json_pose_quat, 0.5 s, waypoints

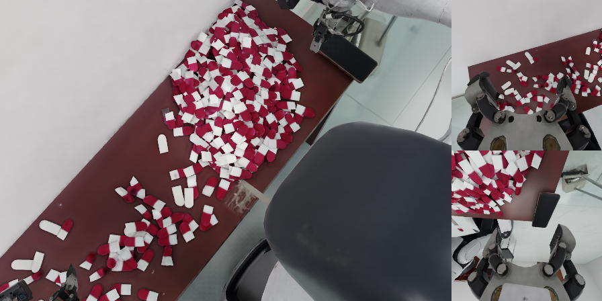R 356 -507 169, 1 0 -100, 9 -100 0, 105. L 459 331 207, 78 -26 -58, -30 -96 3, 120. Camera 170 105 1192, 18 -22 -96, -78 -63 0
{"right": {"position": [0.356, -0.507, 0.169], "rotation": [0.001, 0.999, 0.045, 0.003], "gripper": 0.105}, "left": {"position": [0.459, 0.331, 0.207], "rotation": [0.080, 0.879, -0.127, 0.453], "gripper": 0.120}}

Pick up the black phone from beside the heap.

{"right": {"position": [0.301, -0.585, 0.040], "rotation": [-0.003, 1.000, -0.021, -0.001], "gripper": 0.104}}
